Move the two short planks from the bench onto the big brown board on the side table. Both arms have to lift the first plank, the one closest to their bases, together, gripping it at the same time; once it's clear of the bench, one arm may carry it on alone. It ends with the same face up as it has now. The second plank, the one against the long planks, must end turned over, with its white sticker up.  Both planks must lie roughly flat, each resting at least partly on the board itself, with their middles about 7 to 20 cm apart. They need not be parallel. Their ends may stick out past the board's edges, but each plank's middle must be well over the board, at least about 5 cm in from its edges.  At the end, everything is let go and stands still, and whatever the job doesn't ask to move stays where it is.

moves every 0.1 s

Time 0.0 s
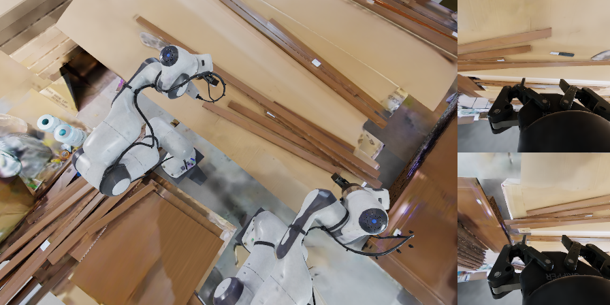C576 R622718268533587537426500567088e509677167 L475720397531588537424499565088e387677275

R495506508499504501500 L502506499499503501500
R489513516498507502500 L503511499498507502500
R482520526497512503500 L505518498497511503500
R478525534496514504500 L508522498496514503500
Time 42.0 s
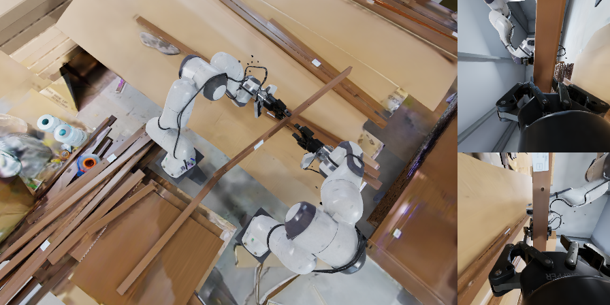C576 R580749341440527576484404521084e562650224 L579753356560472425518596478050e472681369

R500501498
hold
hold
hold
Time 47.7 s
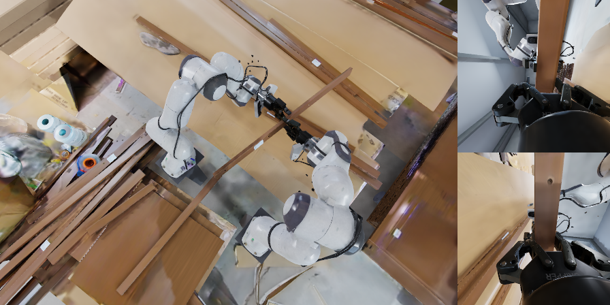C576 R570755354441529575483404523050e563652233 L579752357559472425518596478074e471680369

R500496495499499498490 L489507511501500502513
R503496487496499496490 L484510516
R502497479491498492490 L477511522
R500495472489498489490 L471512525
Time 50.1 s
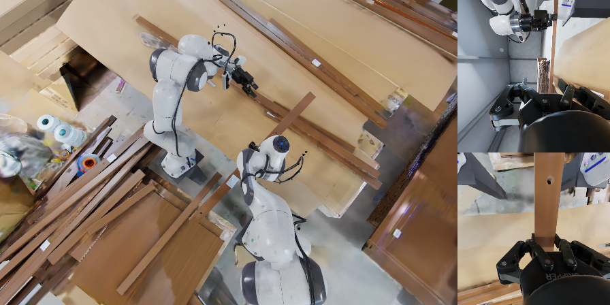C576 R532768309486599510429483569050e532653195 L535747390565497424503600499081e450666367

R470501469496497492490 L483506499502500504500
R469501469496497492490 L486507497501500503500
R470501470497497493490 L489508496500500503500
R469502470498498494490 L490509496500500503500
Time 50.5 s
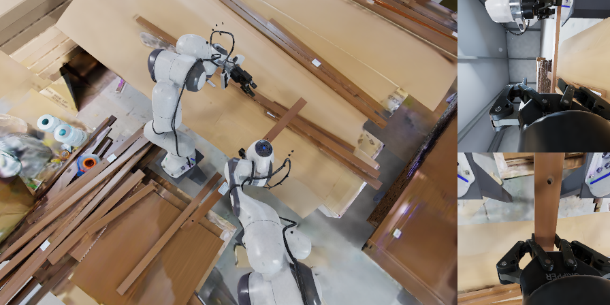C576 R521771300492600505427491568050e530655189 L534746390565498424503600500081e449666366

R469502470498498495490 L490509496500500503500
R469502471499498496490 L491509496500500503500
R467502471499498497490 L492508497
R465503471 L495506499
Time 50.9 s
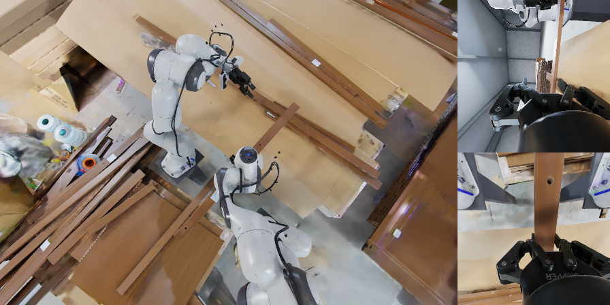C576 R511774292497600502426496568050e529657184 L532748389565499424501600499081e449665366

R466503472500499499490 L498503500
R465504471500499499490
R465504470
R466504471500499499490
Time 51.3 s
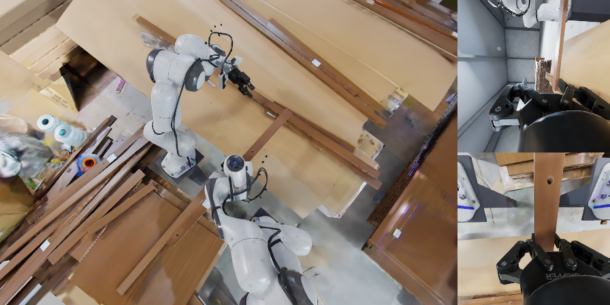C576 R500778283499600501426499568050e529658180 L531748390565500424500600500081e449665366

R466505470
R466506470 L502501499
R468506471 L502501499
R468507471501498500490
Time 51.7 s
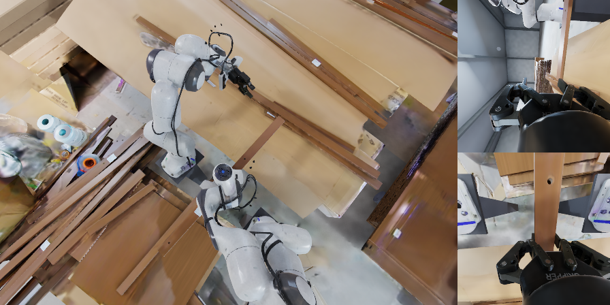C576 R490782274500600499426501568050e530659177 L531748389565500424500600500081e448665366

R467508472
R468508474
R466509473
R464510472
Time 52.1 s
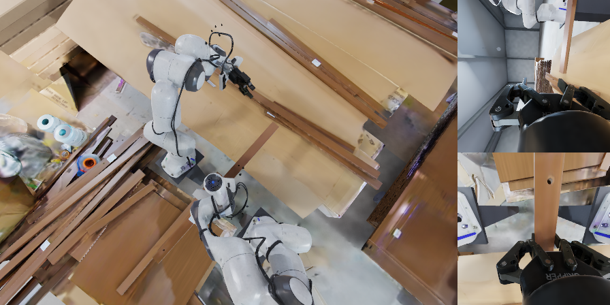C576 R483786265502600500426501567050e530661174 L531748389565500424500600500081e449665366

R464510472
R462512471
R460513469499498503490
R459513469498498503490
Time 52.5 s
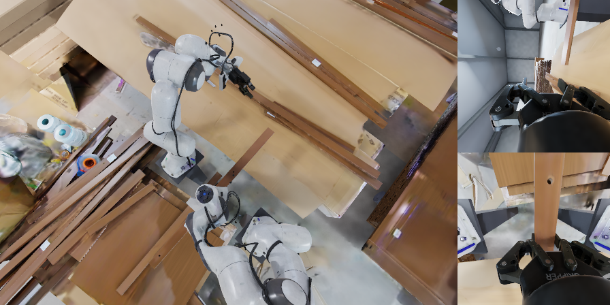C576 R476791257503600503426500567050e530662172 L531748389565500424500600500081e449665366

R458515466497498503490e493497509
R457516464497498504490e490496512
R458516466496498504490
R458517466496498504490
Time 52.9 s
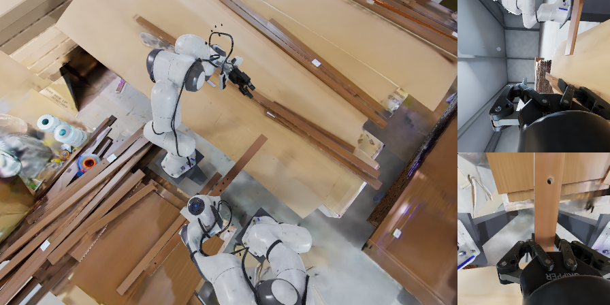C576 R468797247504600504425500566050e528663171 L531748389565500424500600500081e449665366

R457517465495499504490
R458517466495499505490
R457517464495499505490
R457516463495499505490
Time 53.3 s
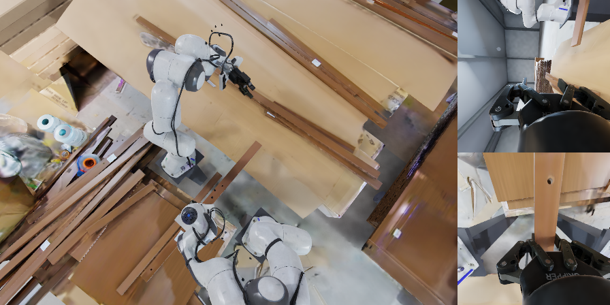C576 R461803239504600504425500566050e524665171 L531748389565500424500600500081e449665366

R458515463495499505490
R458515462495499505490
R458515462496499505490
R459514465497499504490
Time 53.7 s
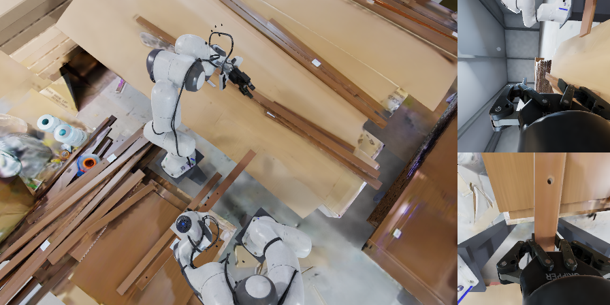C576 R453811227503600501425502566050e518668171 L531748389565500424500600500081e449665366

R460516466498499504490
R459518467499499504490
R460518470500498504490
R461521470501498503490
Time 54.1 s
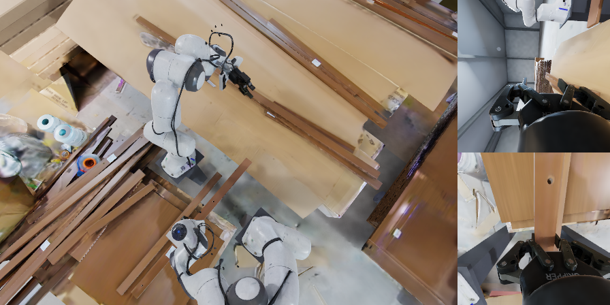C576 R448817217503600499425503566050e515671169 L531749389565500424500600500081e449665366

R461521470501498503490e485533473
R461520471501498503490
R466513478501498503490
R468510480500498503490
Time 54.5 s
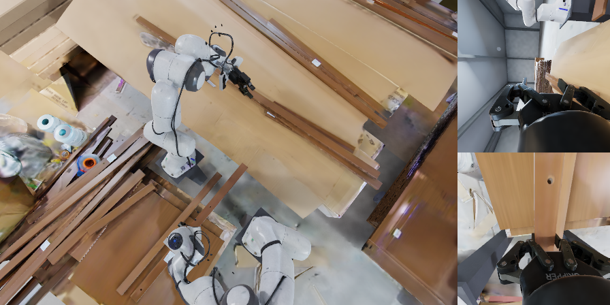C576 R442825209503600502424501565050e511680162 L531749389565500424500600500081e449665366

R470507481498499504490
R471505480497499504490
R472502481497499504490
R473500482497499504490
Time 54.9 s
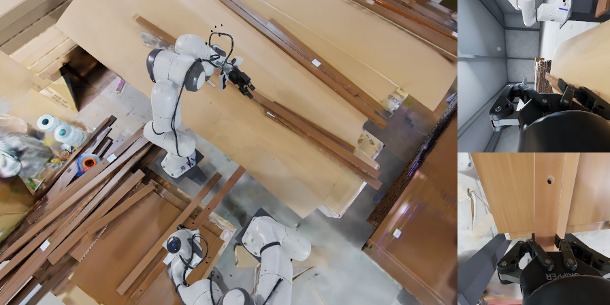C576 R440830206503600503424501565050e509684159 L531749389565500424500600500081e449665366

R474498483497499504490
R475497484497499504490
R475497484497499504490
R475497485497499504490
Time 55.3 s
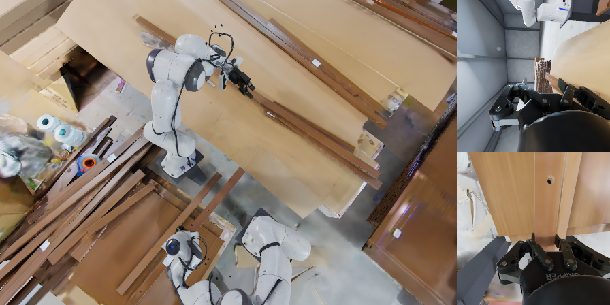C576 R439832204503600503424501565050e509686157 L531749389565500424500600500081e449665366

R476496485497498504490
R477494487497498504490
R478492489497499504490
R478491490496499504490
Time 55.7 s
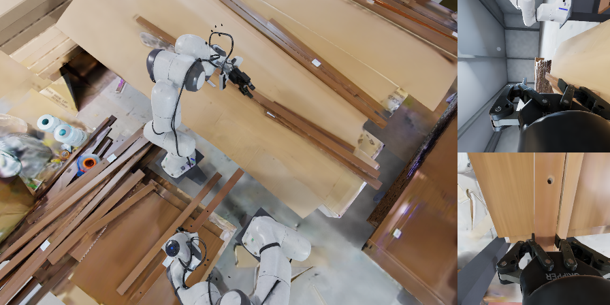C576 R438833203504600503424500565050e508688157 L531749389565500424500600500081e449665366

R479490490496499504490
R479489490496499504490
R479489490496499504490
R482490491497498503490
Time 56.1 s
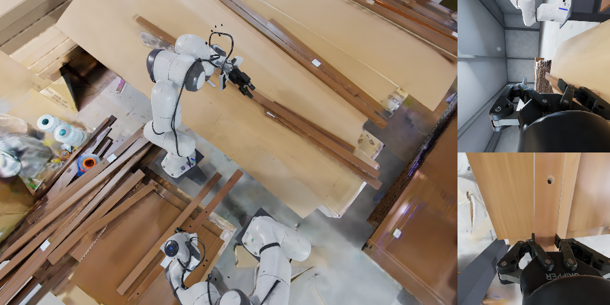C576 R435832201502600502424500565050e508688157 L531749389565500424500600500081e449665366

R487491494497498502490
R494493498
R499496500
R503498501
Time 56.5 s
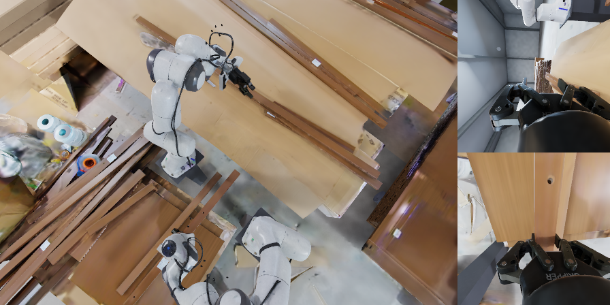C576 R432831200500600500423500564050e508688157 L531749389565500424500600500081e449665366

R504499500
R504500499
R504499499
R504499500
R503499500
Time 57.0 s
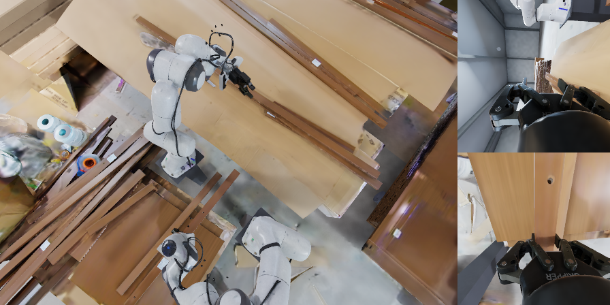C576 R432831200500600500423500564050e508688157 L532749389565500424500600500081e449665366

R503499499
R502499499
R501499498
R501499498
R501498498
R496509488
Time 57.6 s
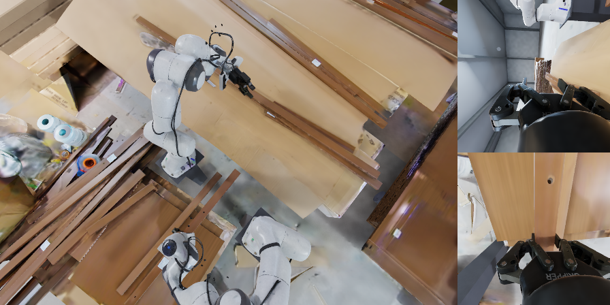C576 R433831201501600500423500564050e508688157 L532749389565500424500600500081e449665366

R491520478
R487528472
R482537472
R479545478503500501490
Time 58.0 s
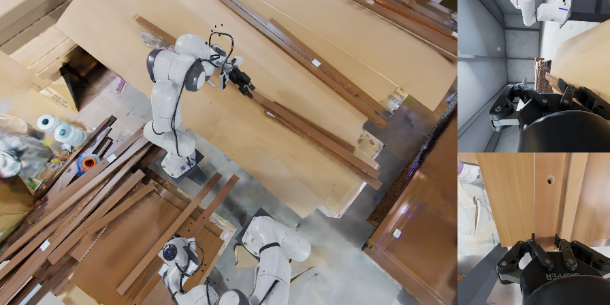C576 R433835191501600496422503563050e507690156 L532749389565500424500600500081e449665366

R478550485504501501490
R480557493505502500490
R482562497506502500490
R484562500505502500490
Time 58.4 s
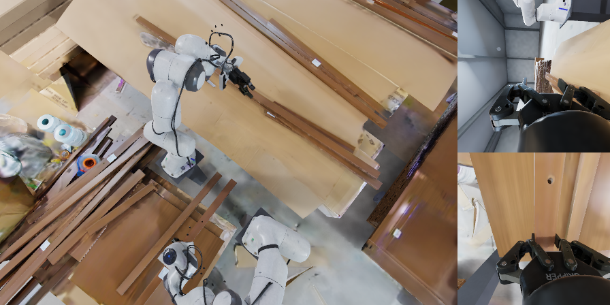C576 R430846185500600496422503562050e503698154 L532749389565500424500600500081e449665366

R486562502505502500490
R488561504504502500490
R489553506504502500490
R491545506503502500490e489546495
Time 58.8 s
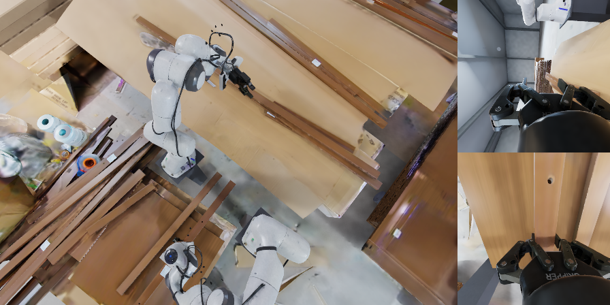C576 R428859184501600498422502562050e500709152 L532749389565500424500600500081e449665366

R492535507503502500490
R493528506502502500490
R495522505
R497518504
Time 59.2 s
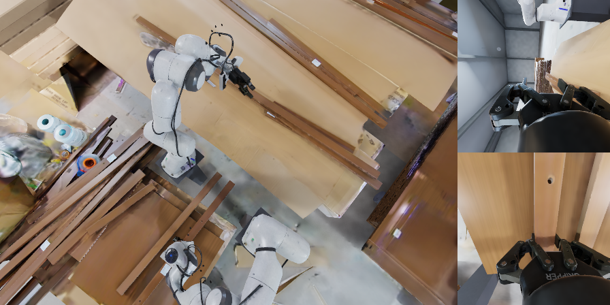C576 R427864185500600499422501562050e499714151 L531749389565500424500600500081e449665366

R498516504
R499515504
R499515505501502499526
R499514505501502499526
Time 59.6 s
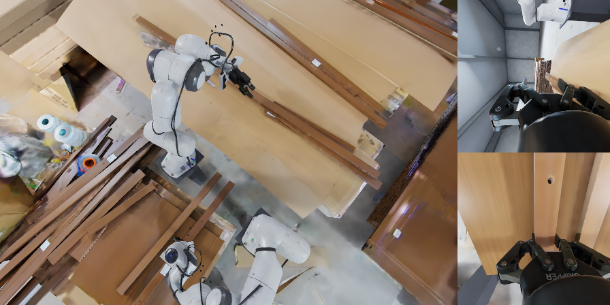C576 R426864185500600499422501563053e498715151 L531749389565500424500600500081e449665366

R499513505501502499526
R500511504501502499520
R502503502501501499506
R503495501e507500494
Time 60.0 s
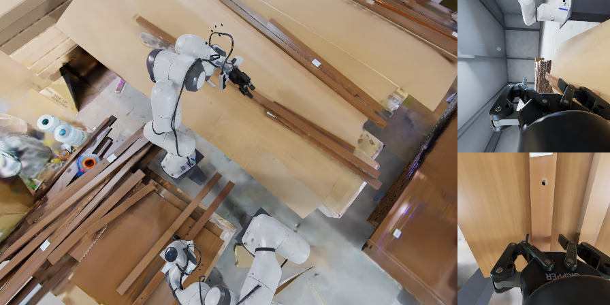C576 R426866186500600500423500564076e498717151 L531749389565500424500600500081e449665366

R503481499e511488494
R503469499
R505455499
R510444498
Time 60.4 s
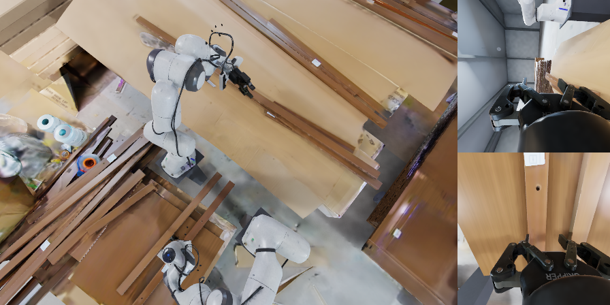C576 R422861186498600500423498564076e499715150 L531749389565500424500600500081e449665366

R515434497
R519428497499500497500
R522431497499500497500
R525437498498500496500
